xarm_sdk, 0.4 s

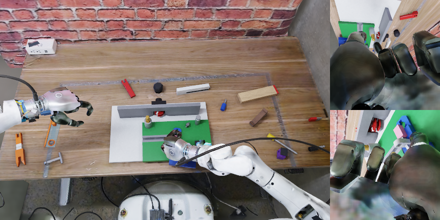R 425 -44 83, 50 -8 -86, -16 -99 0, 46, tips 39 -133 242, 41 -190 243, 32 -140 150, 53 -143 142, 67 -149 120. L 455 285 263, -8 -38 -92, 80 -58 17, 26, tips -6 148 237, -6 183 235, 4 149 142, 22 154 132, 41 162 118. Camera 0 22 1123, 48 -2 -88, -5 -100 0
right.set_servo_cartesian([425.4, -44.1, 83.3, -179.9, -30.3, -9.2])
right.set_gripper_position(409)
right.move_thumb(39.1, -133.1, 242.2)
right.move_index(40.7, -189.8, 242.7)
right.move_middle(31.6, -140.3, 150.0)
right.move_ring(53.2, -143.4, 142.3)
right.move_little(67.0, -149.2, 119.7)
left.set_servo_cartesian([455.2, 284.8, 262.7, 169.5, 20.7, 50.5])
left.set_gripper_position(232)
left.move_thumb(-5.9, 147.8, 237.0)
left.move_index(-5.6, 183.3, 235.1)
left.move_middle(4.1, 149.1, 142.0)
left.move_ring(22.1, 153.5, 132.4)
left.move_little(40.8, 162.1, 118.0)

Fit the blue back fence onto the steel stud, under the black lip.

right.set_servo_cartesian([433.7, -46.2, 75.9, -180.1, -30.5, -9.2])
right.set_gripper_position(434)
right.move_thumb(39.2, -133.4, 242.1)
right.move_index(40.8, -189.4, 242.6)
left.set_servo_cartesian([455.2, 284.9, 262.7, 169.5, 20.7, 50.6])
left.set_gripper_position(255)
left.move_index(-5.4, 182.6, 234.8)
